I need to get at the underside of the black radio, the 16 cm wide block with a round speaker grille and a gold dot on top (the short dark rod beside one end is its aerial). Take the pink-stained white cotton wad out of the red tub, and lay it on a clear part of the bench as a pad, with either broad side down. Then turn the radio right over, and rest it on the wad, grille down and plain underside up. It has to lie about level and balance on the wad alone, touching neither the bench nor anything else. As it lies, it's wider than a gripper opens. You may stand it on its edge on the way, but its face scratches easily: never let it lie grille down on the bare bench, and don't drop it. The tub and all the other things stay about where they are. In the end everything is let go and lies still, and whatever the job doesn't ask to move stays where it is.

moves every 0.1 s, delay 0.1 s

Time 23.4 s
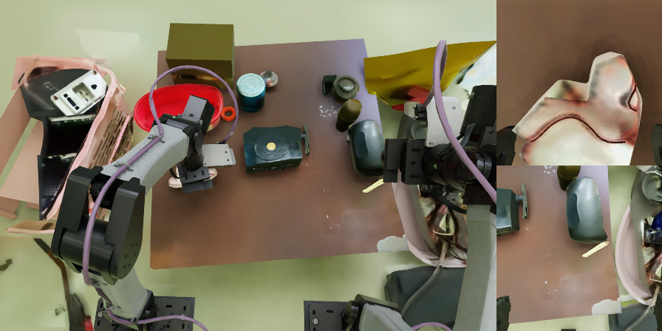C570 R566641305503590544600497499088 L465705321497600509523510403086

R467524528502470503485 L521447492511489489490
R463524532503467503490 L533450489514484484490
R461523533504465503486 L542469489516480480483
R460521533505464503490 L544489488516478478488
R460522533505464503486 L545501493517476477482
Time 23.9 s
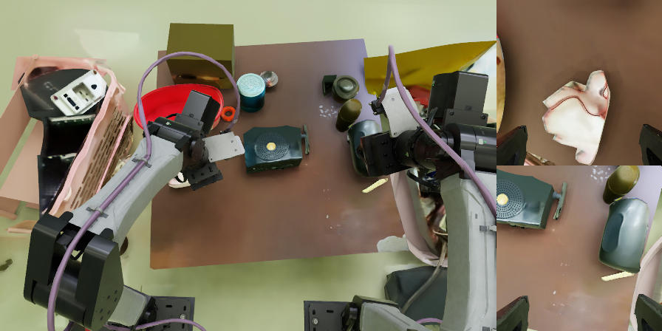C570 R555650315486590541594500533064 L474688318507596525538521410069

R460523531505463504490 L547501501520474476488
R459522530505463504486 L548495508523473475483
R459520530505463504490 L548489513526472474488
R459516531507463504486 L546487514527472473482
R459514531507463505490 L545485515528471473488
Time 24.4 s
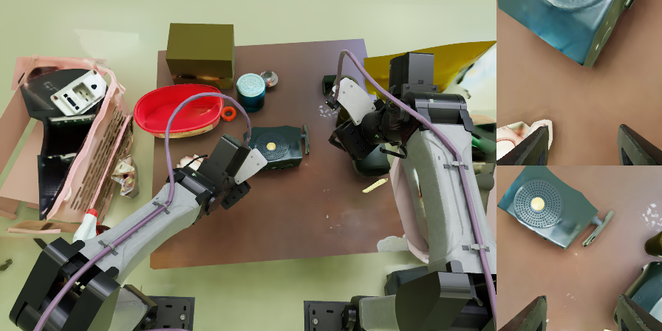C570 R542662326466589531572503570041 L491694311518587545565524428040

R459515529506463505486 L544484515528470472482
R459517528505463505490 L544482515528470471488
R458519524503463505486 L541486514527470472483
R459521520502463505490 L537488512526470473489
R461521516500464505488 L530486511524472475491
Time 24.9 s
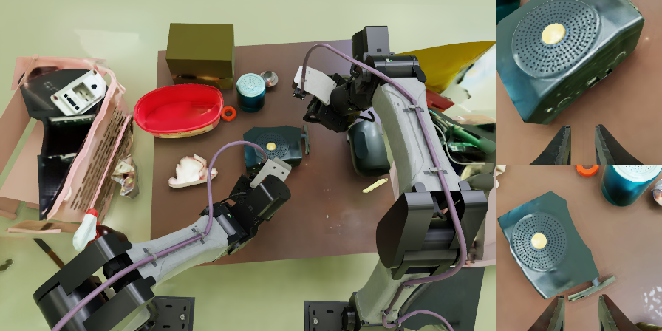C570 R529670341453586520535497593018 L509695310521567572587521455012

R463521512499465505493 L524484511522475476500
R468518506498469505495 L516480512518480480494
R472516499496473504500 L512477512515484483500
R480511491494479504495 L507478510512489487500
R485507488494485503500 L504483507509492490500
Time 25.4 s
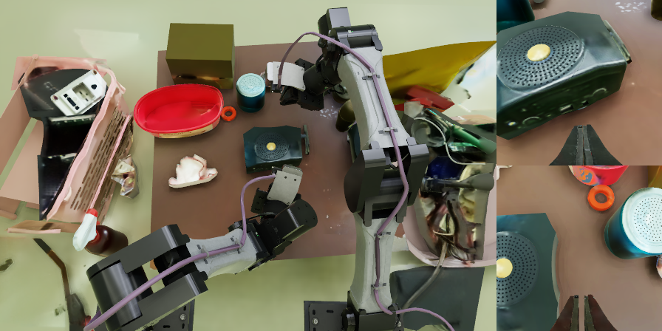C570 R518678352446584507499491600002 L518695311514549586597511478000

R491505483492490503500 L502489505506495494500
R493503482492494502500 L501491504505497495500
R494503484492496502500 L502492503504498496500
R494504485492497502500 L502492503504498496500
R494504487493498502500 L501495502503498497500
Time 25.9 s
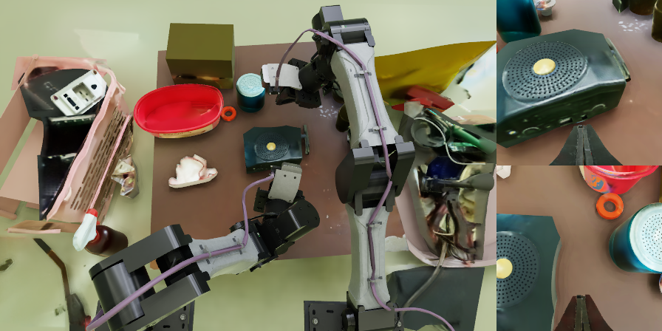C570 R517678352445584501490492599000 L518693313513545588598506482000

R494505488493498502500 L501497500
R495505490494498502500
R497505493496499502500
R499502497
R500498499
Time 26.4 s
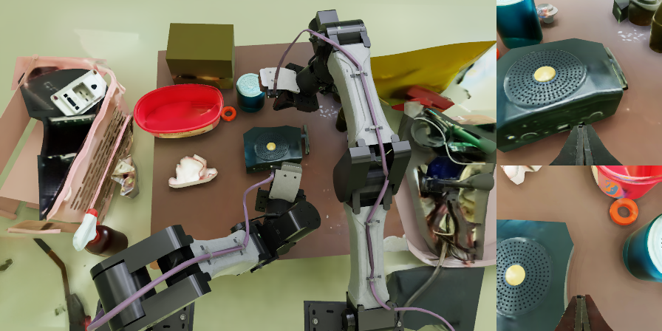C570 R515680349444583495488498599000 L519691313513542590599504484000

R500495501
R501495502
R501495502
R501494502
R501494502
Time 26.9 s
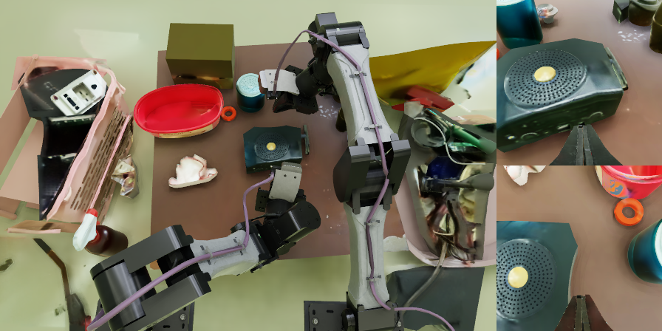C570 R515681349443582494488499599000 L519691313513542590599504484000

R501493502
R501491502
R501492502
R500494501
R500497501
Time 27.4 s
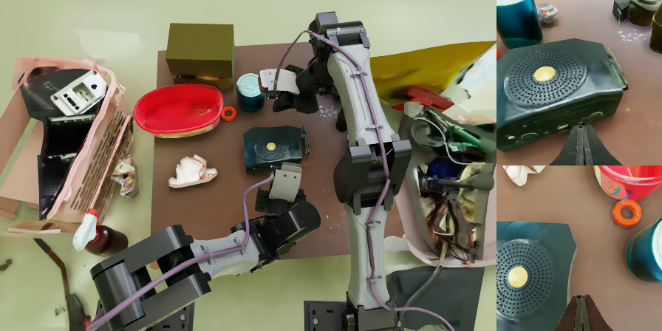C570 R515680349443582495488498599000 L519691313513542590599504484000

hold
hold
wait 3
R497516503497499499500 L501509506501500498500
R494530507496498499500 L503517511502500495500
R492546508493498498500 L504523516503500493500
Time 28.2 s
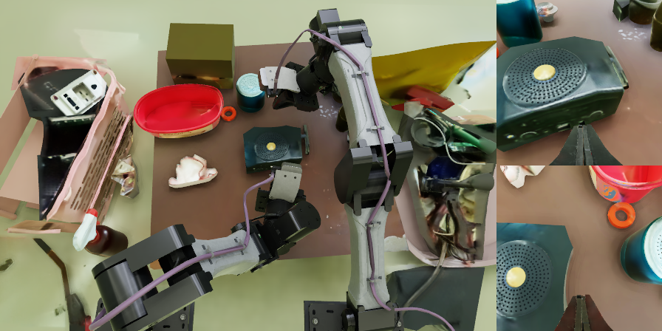C570 R515678350443582498488494599000 L519693313513542590599504484000

R494551500489498498500 L503513513503500493500
R495555493487498497500 L501510514503500494500
R497550490487498497500 L500512514503501497500
R498547489488498498500 L498519515501501499500
R499552488487498497500 L495522513500501502500
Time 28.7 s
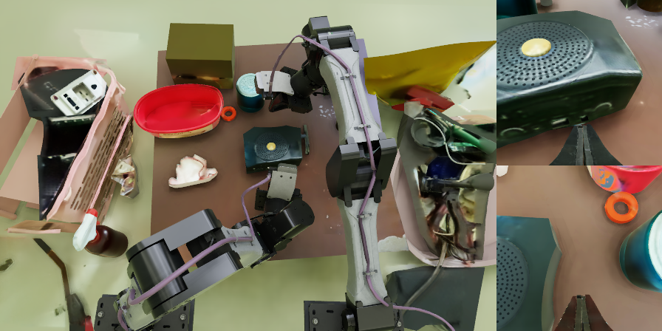C570 R513689353443582493487499599000 L518704317512542590599502486000

R501544474483498497500 L497511511
R503534463481498496500 L500502510501501500500
R502524462482498496500 L504495509502502498500
R501505472488498497500 L508492508502503496500
R501494480488504497500 L507490507503507495500
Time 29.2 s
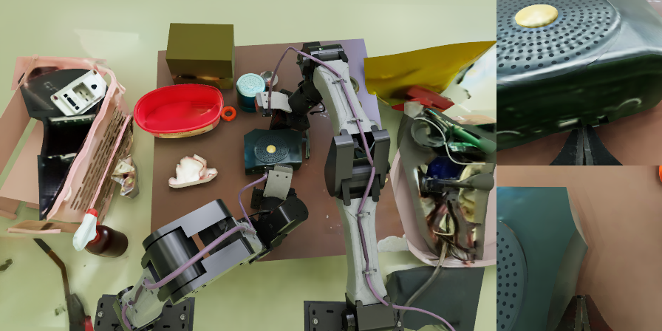C570 R514703346445581479487517598000 L516710318511545589599505485000

R503495480484511496500 L505488507503510494500
R504497481480516496500 L499489507503511495500
R505497482478520497500 L496488507504511496500
R505498483477522499500 L493488508503511497500
R504498483477524500500 L491488508503511498500
